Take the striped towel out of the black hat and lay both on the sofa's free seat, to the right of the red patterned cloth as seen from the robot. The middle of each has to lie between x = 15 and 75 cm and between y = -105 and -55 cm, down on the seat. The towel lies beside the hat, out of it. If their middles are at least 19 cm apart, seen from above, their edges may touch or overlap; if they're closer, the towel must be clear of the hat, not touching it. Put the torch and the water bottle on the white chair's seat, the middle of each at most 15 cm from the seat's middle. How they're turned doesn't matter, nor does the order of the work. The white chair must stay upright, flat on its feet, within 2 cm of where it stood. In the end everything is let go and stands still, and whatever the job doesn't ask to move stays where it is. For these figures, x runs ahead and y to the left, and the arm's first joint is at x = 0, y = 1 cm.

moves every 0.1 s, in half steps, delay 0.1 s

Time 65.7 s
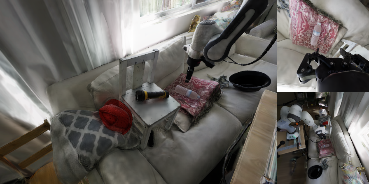C544 R571644423494600506459503409084e626493366

R538582561496530496500
R536584559495530494500
R534586559495530494500
R531582557495530494500
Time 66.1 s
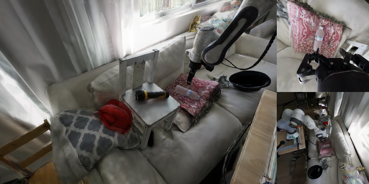C544 R578655429496600502448500414084e627502372

R525574554498528496500
R521564550500524496500
R514544541502518496500
R511536535502516496500
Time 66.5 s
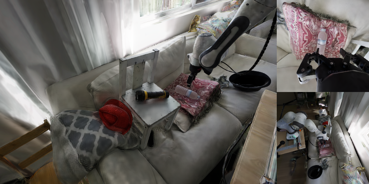C544 R581665433498600500441499419084e627510375

R511530533502516496500
R511528531502516496500
R511526531502514496500
R511524527502512496500
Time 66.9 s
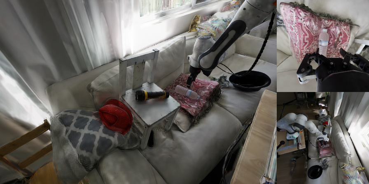C544 R583668435498600500438498422084e627514377

R511524527502512496500
R511522527502512496500
R513522527502512496500e482524504
R510518523502512496500e482520502
